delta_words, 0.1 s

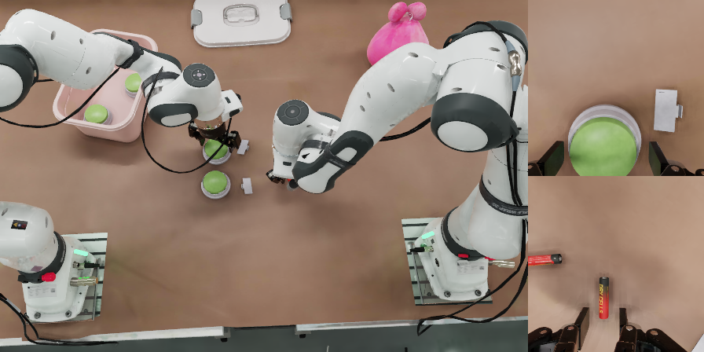R 55 1182 498, 0 100 0, -81 0 -59, 31. L -148 1162 582, 1 100 -1, 96 -1 -29, 84. Camera 1195, -1 92 39, 100 1 0

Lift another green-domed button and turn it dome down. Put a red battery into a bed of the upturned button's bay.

R right 2 up 1 near 1 close 31 L left 3 up 2 near 1 tipaway 0 close 40
